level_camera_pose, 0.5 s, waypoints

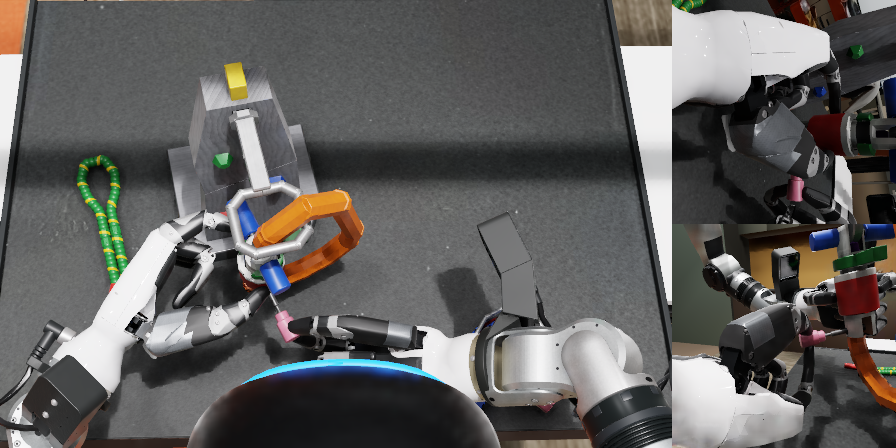R -16 759 253, -94 -25 22, -24 97 6, 12, tips 5 87 180, -5 117 177, -14 82 116, -32 84 115, -51 89 116. L -44 715 292, 98 -11 17, 18 18 -97, 36, tips -3 -72 184, -12 -126 180, -21 -81 116, -38 -83 114, -56 -87 113. Camera 861, 3 91 42, 100 -3 0
R496690313406475522476597506012t500500500i500500500m500500500r500500500l500500500 L489679323598489517518518403036t500500500i500500500m500500500r500500500l500500500

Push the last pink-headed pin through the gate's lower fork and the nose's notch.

R495690314405476521477597506000 L489679323598489517518518403000t500501500i500501500
